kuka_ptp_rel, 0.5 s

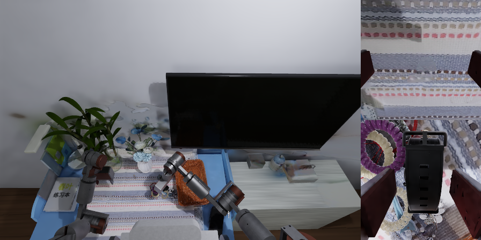R joints 149 -108 -132 -59 30 100 -3, 450 70 48, 13 17 -98, 80 -60 0, 46. L joints -115 -86 104 -109 -12 132 -18, 463 432 86, -1 0 -100, -2 -100 0, 84. Camera -51 -37 1222, 67 -1 -75, -2 -100 -1

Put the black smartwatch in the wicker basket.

R: PTP_REL {A1 0.00, A2 0.07, A3 0.00, A4 0.11, A5 0.02, A6 -0.06, A7 0.00}
R: GRIP(27.8)
